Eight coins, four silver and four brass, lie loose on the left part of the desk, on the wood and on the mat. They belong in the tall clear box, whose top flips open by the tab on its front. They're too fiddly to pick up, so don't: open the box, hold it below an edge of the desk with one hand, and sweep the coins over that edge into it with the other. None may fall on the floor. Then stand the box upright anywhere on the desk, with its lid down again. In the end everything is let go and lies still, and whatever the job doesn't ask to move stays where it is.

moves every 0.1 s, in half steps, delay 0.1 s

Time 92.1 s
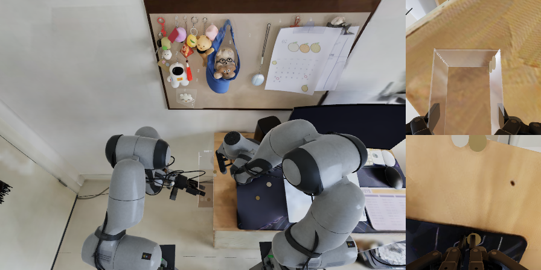C556 R537790388518598508481496598010e571637321 L495810364592529473498572569082e437675350

R450538481490512502500
R449538479489512500500
R449536479489512500500
R445534479489514505500
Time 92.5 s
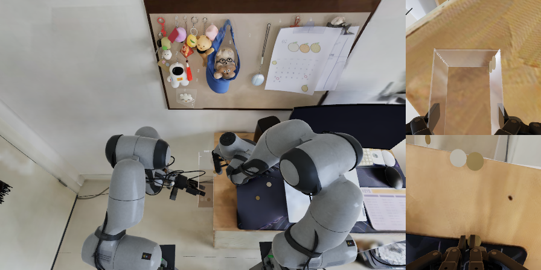C556 R532791387518598507484495599010e569638321 L495810364592529473498572569082e437675350

R440534478488514507500
R435534476488514512500
R430534476489516514500
R443534479490512511500
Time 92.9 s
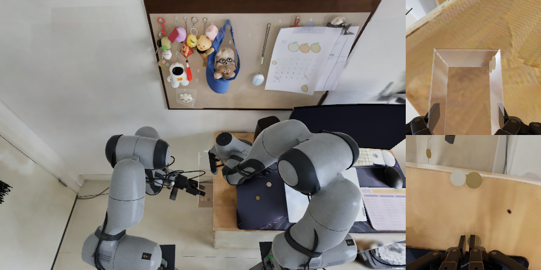C556 R526791385514599506489496599010e568639322 L495810364592529473498572569082e437675350

R444534481489512509500
R446534482489512509500
R444534483489510509500
R450534485491510509500
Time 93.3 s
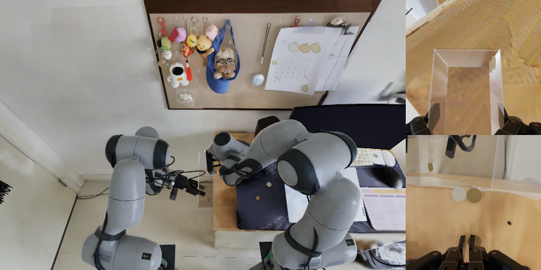C556 R522791384512599505493496600010e568639322 L495810364592529473498572569082e437675350

R452532486490512507500
R455530487489514505500
R454528485489514505500
R455524487490516502500
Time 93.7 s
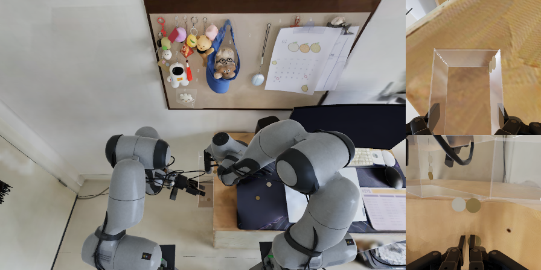C556 R518791384510599504497496600010e567639323 L495810364592529473498572569082e437675350

R459524487490514502500
R466524487490512502500
R473524488489508500500
R480524489489506500500
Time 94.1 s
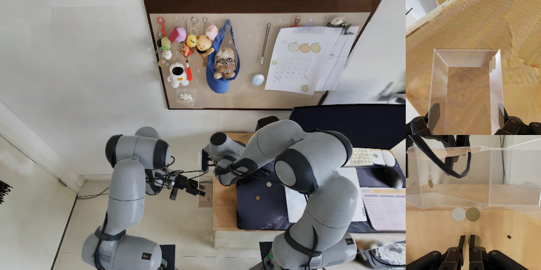C556 R516791384509600504501496600010e566640323 L495810364592529473498572569082e437675350

R480524489491506500500
R480524489491506500500
R480524489491506500500
R481524491491504500500
R483524490491504500500
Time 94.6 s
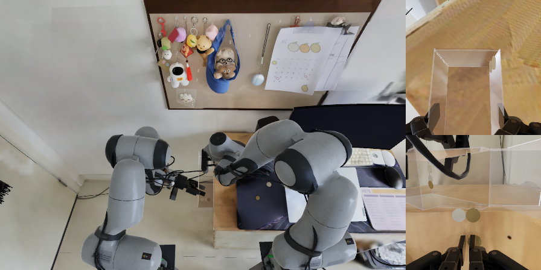C556 R515791384509600504502496600010e566640323 L495810364592529473498572569082e437675350

R483524490491504500500
R483524490491504500500
R483524490491504500500
R483524490491504500500
R483524490491504500500
R485524491492504501500
R485524491492504501500
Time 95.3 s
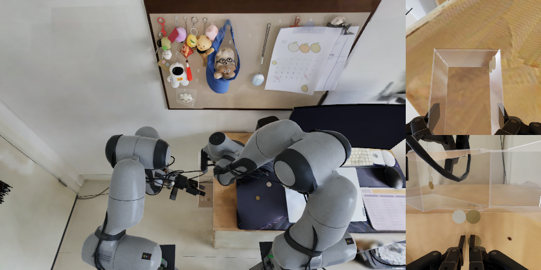C556 R515791384509600503502497600010e566640324 L495810364592529473498572569082e437675350

R487524490492504501500
R487524490492504501500
R487524490492504501500
R487524490492502501500
R487524490492502501500
R487524490492502501500
R487524490492502501500
R487524490492502501500
R477524488492502506500
R466524487491502509500
R457524486490502513500
R448524486490500513500
R445524489492500512500
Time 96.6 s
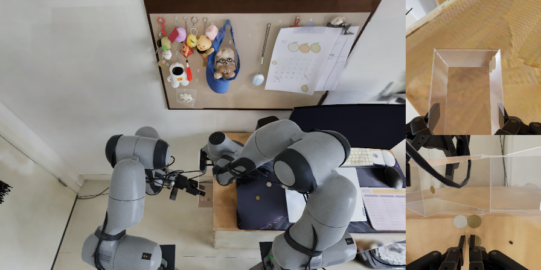C556 R512791383506600502504497600010e565640324 L495810364592529473498572569082e437675350

R444524492491498510500
R443524495492498508500
R441524495492500506500
R441524495493500505500
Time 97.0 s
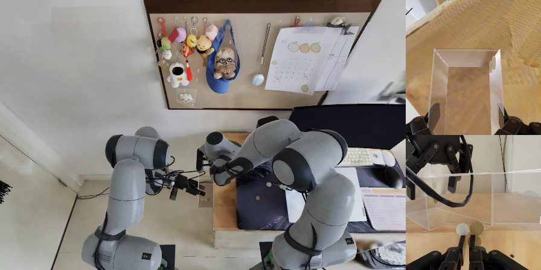C556 R506791383504600502503498600010e565641325 L495810364592529473498572569082e437675350

R440522494493502503500
R443520495493502503500
R500500500500500500500
R500500500
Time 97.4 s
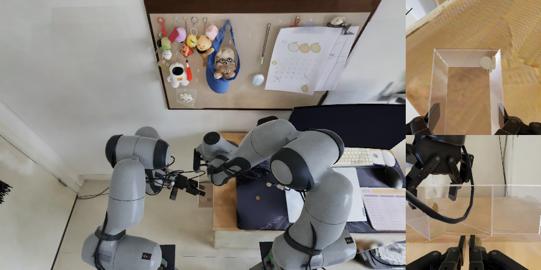C556 R502791383502600502502498600010e564642326 L495810364592529473498572569082e437675350

R510500502
R510500502
R510500502
R501502502
R490506502
R477506503
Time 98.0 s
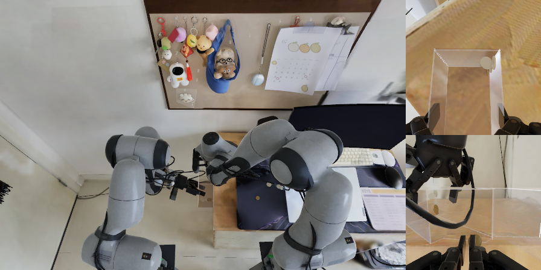C556 R502791383502600502502498600010e563642326 L495810364592529473498572569082e437675350

R466506502
R463490505497502497500
R465476509494504496500
R491456509495504493500
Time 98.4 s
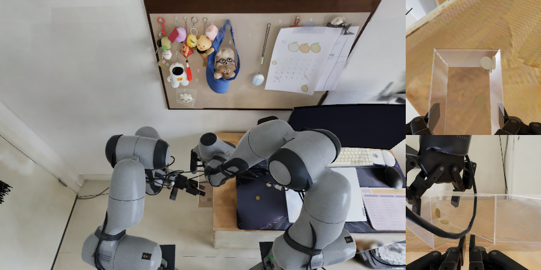C556 R499790382503600502502498600010e562642326 L495810364592529473498572569082e437675350

R510442502495504493500
R544450485497502493492
R570458469498502490492
R580468458498500490493
